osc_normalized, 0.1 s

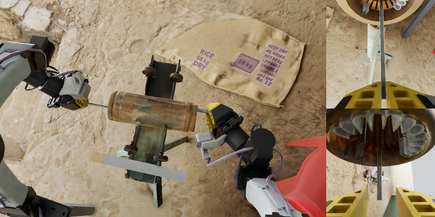R 410 -93 853, 57 80 -16, 17 8 98, 29. L 326 262 822, -2 -69 -73, -98 -12 14, 3. Camera 115 -51 1654, 31 10 -95, 31 -95 0

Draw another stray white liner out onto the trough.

[0.000, 0.000, 0.000, 0.000, 0.000, 0.000, 0.36, -0.001, -0.002, -0.012, 0.000, 0.000, 0.000, 1.00]
